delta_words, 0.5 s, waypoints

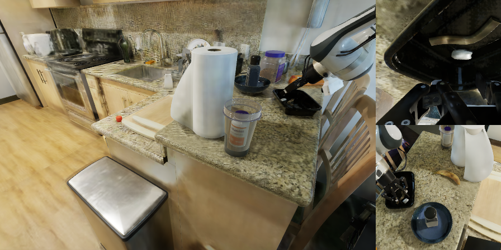R 450 331 799, -38 77 51, -79 1 -61, 42. Camera 377, -1 53 85, 100 2 0

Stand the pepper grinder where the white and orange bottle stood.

R left 86 up 173 away 99 tipnear 7 ccw 2 tipright 5 open 26
